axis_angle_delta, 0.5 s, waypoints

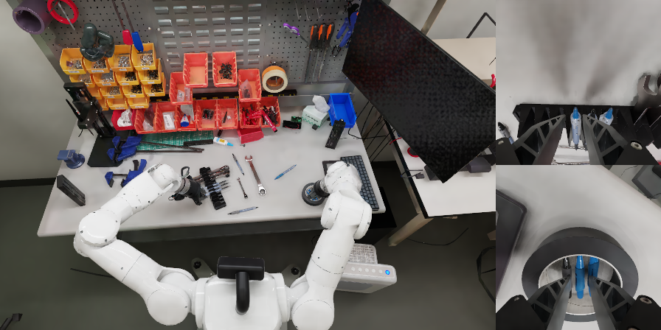R 511 -297 23, 22 15 -96, -60 80 -1, 19. L 468 202 35, 23 -44 -87, 89 46 0, 18. Camera -103 -26 1216, 53 3 -85, 6 -100 0

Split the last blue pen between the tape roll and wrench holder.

right position: 0.2 1.1 3.3; rotation: 0.00 0.22 -0.98 6.6; gripper: 2.4
left position: 0.4 0.3 4.5; rotation: 0.91 -0.17 0.37 0.1; gripper: 1.5
